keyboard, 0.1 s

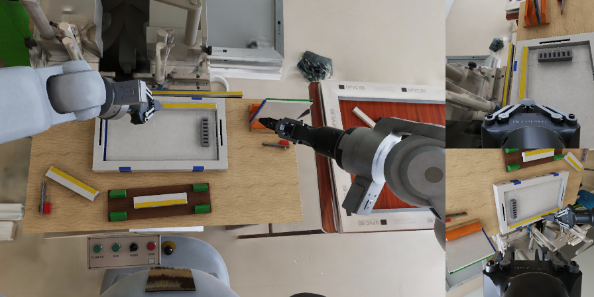R 191 603 228, -48 75 46, -85 -53 -1, 40. L -27 794 328, 46 84 29, 12 27 -96, 0. Camera 1068, 15 95 27, 99 -16 0

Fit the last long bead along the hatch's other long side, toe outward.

R> x2
